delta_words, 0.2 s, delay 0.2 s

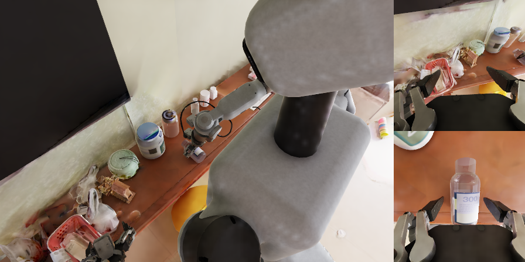R -15 964 560, -13 98 13, 71 1 71, 93. L -279 747 148, -46 59 66, 82 0 57, 100. Camera 995, 0 81 58, 100 0 0

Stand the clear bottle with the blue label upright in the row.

R left 4 up 4 away 4 tipnear 11 tipright 11 open 1
